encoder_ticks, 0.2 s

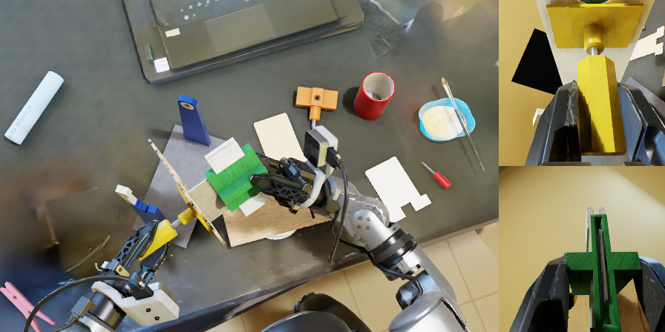R joints -14 -21 4 -4 83 16 51, 290 -76 258, 45 63 63, 82 -1 -58, 44. L joints -13 74 -6 -28 -16 -12 -27, 276 73 235, 50 -84 -19, -57 -15 -81, 26. Camera 96 35 979, 26 -15 -95, -49 -87 0
1883,1808,2095,1998,2987,2231,2630,44,1895,2888,1978,1729,1861,1911,1744,26

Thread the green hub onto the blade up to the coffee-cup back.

1885,1827,2112,1989,2969,2219,2618,0,1895,2888,1978,1729,1861,1911,1745,0
